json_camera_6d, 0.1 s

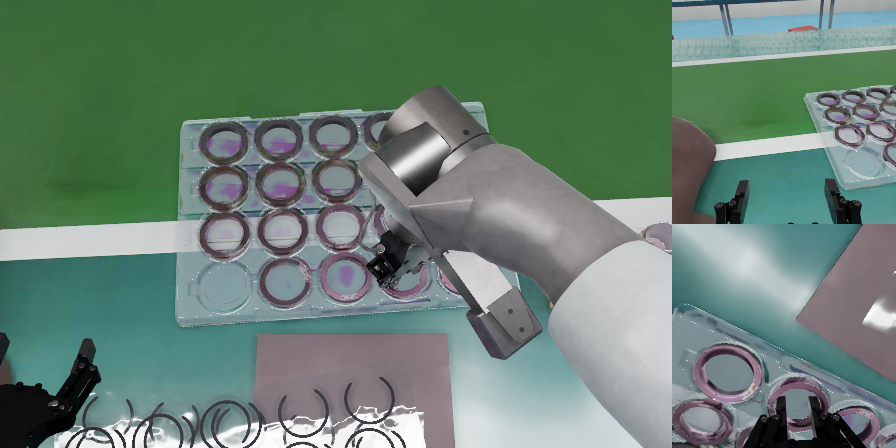R 72 51 736, -2 39 92, -84 50 -23, 20. L -260 113 601, 6 -73 68, 100 6 -2, 70. Camera 705, -1 -43 -90
{"right": {"position": [0.072, 0.051, 0.736], "rotation": [0.550, 0.774, -0.315, -0.835, 0.499, -0.231], "gripper": 0.020}, "left": {"position": [-0.260, 0.113, 0.601], "rotation": [0.033, -0.682, -0.730, 0.998, 0.064, -0.015], "gripper": 0.070}}

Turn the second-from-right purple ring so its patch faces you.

{"right": {"position": [0.076, 0.055, 0.734], "rotation": [0.206, 0.903, -0.376, -0.979, 0.187, -0.086], "gripper": 0.032}, "left": {"position": [-0.260, 0.113, 0.601], "rotation": [0.033, -0.682, -0.730, 0.998, 0.064, -0.015], "gripper": 0.070}}
